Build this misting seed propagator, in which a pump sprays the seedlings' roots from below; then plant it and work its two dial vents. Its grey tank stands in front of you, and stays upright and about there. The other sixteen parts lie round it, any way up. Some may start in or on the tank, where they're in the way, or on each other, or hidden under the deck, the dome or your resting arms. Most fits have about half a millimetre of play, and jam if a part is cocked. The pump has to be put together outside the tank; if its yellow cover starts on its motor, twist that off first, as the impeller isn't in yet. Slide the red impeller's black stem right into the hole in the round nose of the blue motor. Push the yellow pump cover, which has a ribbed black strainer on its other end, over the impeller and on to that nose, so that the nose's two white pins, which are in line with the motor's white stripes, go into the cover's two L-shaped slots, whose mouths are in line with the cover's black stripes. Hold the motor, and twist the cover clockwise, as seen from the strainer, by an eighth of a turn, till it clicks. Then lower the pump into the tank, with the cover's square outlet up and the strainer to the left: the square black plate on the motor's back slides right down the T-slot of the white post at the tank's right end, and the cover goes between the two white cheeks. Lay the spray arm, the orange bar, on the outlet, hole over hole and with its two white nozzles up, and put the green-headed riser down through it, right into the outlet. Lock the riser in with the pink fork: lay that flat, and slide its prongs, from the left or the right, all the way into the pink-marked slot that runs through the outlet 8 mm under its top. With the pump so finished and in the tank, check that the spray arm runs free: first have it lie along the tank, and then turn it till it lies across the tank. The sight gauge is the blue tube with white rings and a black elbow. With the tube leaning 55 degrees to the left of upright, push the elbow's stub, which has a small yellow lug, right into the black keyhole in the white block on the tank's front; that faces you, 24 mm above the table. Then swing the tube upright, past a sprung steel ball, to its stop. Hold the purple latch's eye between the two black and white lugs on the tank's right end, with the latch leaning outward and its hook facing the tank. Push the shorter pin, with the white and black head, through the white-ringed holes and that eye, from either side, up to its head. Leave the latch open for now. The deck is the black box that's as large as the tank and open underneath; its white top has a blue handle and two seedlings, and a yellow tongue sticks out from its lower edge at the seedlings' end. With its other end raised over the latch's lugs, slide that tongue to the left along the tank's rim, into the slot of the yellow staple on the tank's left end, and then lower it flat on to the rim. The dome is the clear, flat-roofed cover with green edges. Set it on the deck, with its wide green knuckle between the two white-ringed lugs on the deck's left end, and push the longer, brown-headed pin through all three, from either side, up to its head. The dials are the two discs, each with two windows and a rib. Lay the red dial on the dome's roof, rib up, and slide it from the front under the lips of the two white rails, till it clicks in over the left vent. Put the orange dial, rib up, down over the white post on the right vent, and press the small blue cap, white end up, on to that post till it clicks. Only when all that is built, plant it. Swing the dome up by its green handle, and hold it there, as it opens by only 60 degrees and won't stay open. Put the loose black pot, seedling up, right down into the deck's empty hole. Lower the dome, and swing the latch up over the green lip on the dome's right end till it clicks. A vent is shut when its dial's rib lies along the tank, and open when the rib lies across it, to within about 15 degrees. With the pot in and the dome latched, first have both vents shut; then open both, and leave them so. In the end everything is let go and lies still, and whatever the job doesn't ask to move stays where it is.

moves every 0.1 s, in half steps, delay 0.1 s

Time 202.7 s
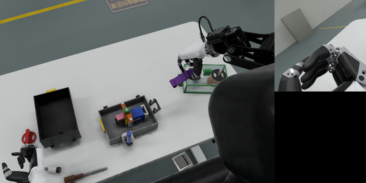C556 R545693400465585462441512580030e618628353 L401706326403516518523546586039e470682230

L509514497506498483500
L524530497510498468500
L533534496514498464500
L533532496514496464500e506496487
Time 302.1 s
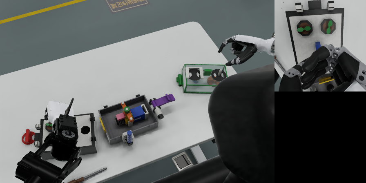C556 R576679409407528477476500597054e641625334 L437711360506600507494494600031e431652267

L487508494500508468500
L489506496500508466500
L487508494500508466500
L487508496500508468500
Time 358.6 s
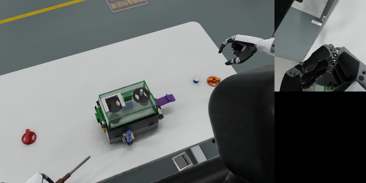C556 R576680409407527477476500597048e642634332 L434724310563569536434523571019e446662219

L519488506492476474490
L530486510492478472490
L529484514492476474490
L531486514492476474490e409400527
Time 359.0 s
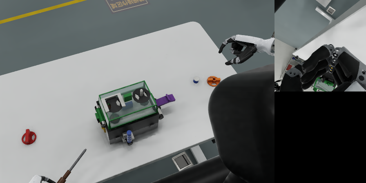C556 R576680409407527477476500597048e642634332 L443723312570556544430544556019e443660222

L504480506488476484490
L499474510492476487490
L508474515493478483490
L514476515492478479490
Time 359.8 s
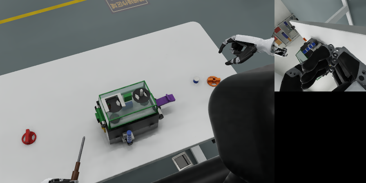C556 R576680409407527477476500597048e642634332 L453718314568540562437575521019e427639234

L526480517493476477490
L536480526495476477490
L554486522492476474490
L564484529493478477490
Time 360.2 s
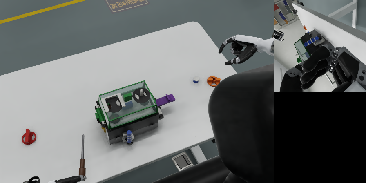C556 R576680409407527477476500597048e642634332 L461716317562532571449586505019e426639239

L568486530494482479490
L558486527497488482490
L554490522497488484490
L551492517494486486490e499510529
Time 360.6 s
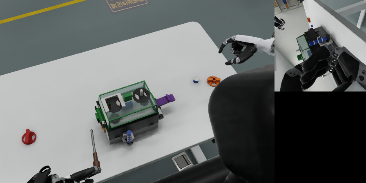C556 R576680409407527477476500597048e642634332 L471714322557528577460592495019e426642244

L549492516496490486490e498506531
L532488523501492492490
L527492515500494494490
L525494508500496494490
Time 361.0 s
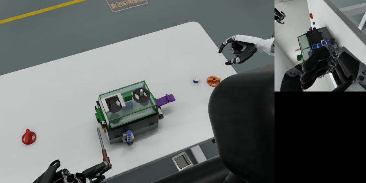C556 R576680409407527477476500597048e642634332 L479713324553526581468594490019e426644248

L521496507500496494490e496490520
L517498506498496493490e495484523
L506490514
L505494510501496498490
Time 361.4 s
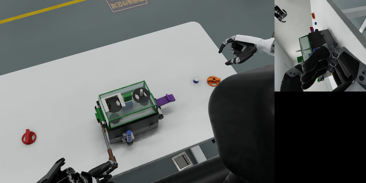C556 R576680409407527477476500597048e642634332 L483712325552525582472595489019e426644251

L511498504
L513498504499498497490e496488518
L511496506499498497490e496484520
L503490511
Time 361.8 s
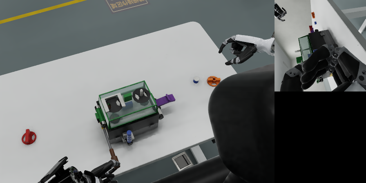C556 R576680409407527477476500597048e642634332 L485713325551525582474596487019e426643253

L501496504
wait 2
L499500502
L498502506
L499502504
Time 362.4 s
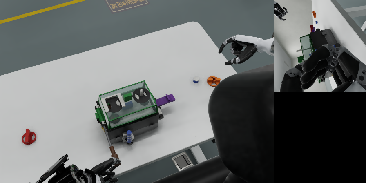C556 R576680409407527477476500597048e642634332 L485712327551525582474596487019e425642255

L499500504e497490510
L499498504e497488510
L496494507
L497498503
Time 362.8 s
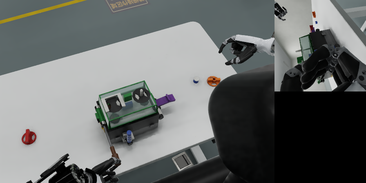C556 R576680409407527477476500597048e642634332 L485712327551525582474596487019e425641256

L497498503
L497500503
L497500501
L497500501
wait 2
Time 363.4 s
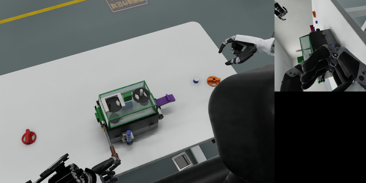C556 R576680409407527477476500597048e642634332 L485712327551525583474596487019e425642256

hold
L500500500505500504490
L503502499513500506490
L504504495507500504490
L507504492
L506502496
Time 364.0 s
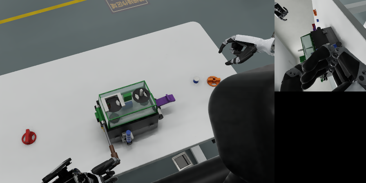C556 R576680409407527477476500597048e642634332 L484712327549522584471595492019e425642255

L508500496
L508500496
L506500496
L503500497
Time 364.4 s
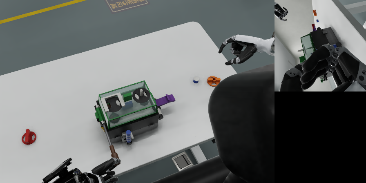C556 R576680409407527477476500597048e642634332 L485712327550522584471595492019e425642255

hold
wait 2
L500502500502500501490
L502502501504498501490
hold
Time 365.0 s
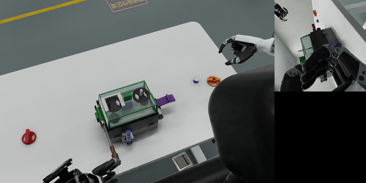C556 R576680409407527477476500597048e642634332 L485712327549522584471595492019e425642255

hold
hold
hold
L496498505
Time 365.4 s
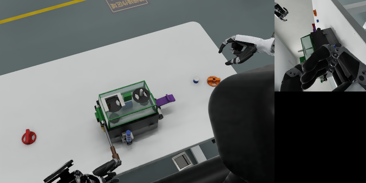C556 R576680409407527477476500597048e642634332 L485712327549521584471595493019e425642255

L496500507
L495500509
L497500510
L497500510e496484520
